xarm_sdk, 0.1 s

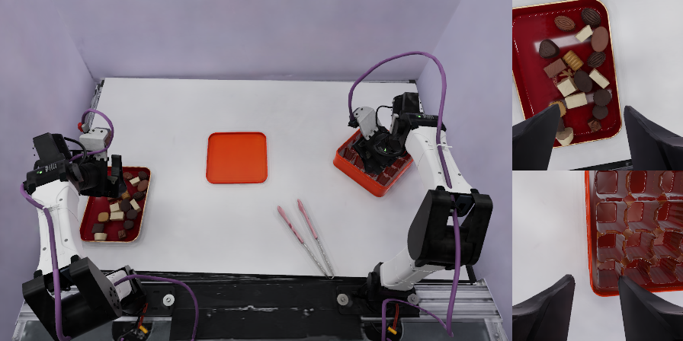R 334 -319 127, 37 24 -90, 69 -71 10, 41. L 255 364 153, 60 -17 -78, -17 -98 8, 61. Camera -186 -1 951, 52 0 -86, -1 -100 0
right.set_servo_cartesian([333.7, -319.2, 126.6, 173.9, -25.4, 46.8])
right.set_gripper_position(395)
left.set_servo_cartesian([254.9, 363.5, 153.3, 174.1, -38.1, -6.3])
left.set_gripper_position(596)

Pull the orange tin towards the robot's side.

right.set_servo_cartesian([340.8, -322.2, 117.1, 171.4, -25.9, 54.0])
right.set_gripper_position(393)
left.set_servo_cartesian([273.0, 384.2, 163.9, 180.0, -40.7, -14.5])
left.set_gripper_position(583)
